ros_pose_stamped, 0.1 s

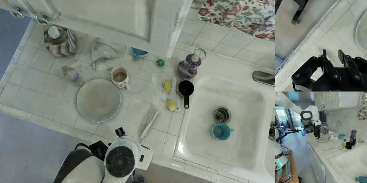R 456 -126 367, 9 2 -100, 81 59 8, 39. Camera 489 -162 1191, 22 4 -97, 19 -98 0
pose: {position: {x: 0.4556, y: -0.1262, z: 0.3667}, orientation: {x: 0.454, y: 0.890, z: 0.028, w: 0.035}}
gripper: {position: 0.0387}

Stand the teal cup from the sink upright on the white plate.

pose: {position: {x: 0.4688, y: -0.1692, z: 0.3608}, orientation: {x: 0.495, y: 0.868, z: 0.015, w: 0.044}}
gripper: {position: 0.0392}
